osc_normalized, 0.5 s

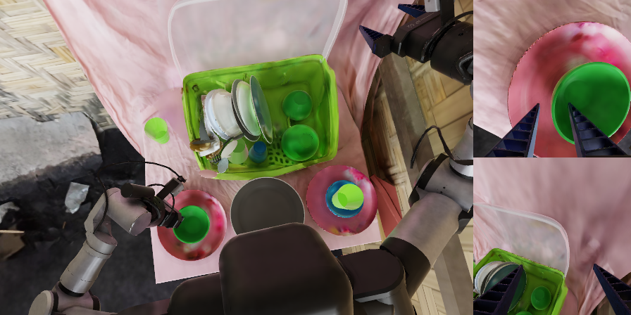R 526 -386 507, 86 29 -41, 32 -95 -1, 103. L 260 187 50, 0 -33 -94, -74 -63 22, 42. Camera 150 17 1076, 24 -5 -97, -22 -98 0

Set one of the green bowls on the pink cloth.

[0.000, 0.000, 0.000, 0.000, 0.000, 0.000, -1.00, 0.002, -0.004, -0.009, -0.002, 0.005, -0.004, 1.00]
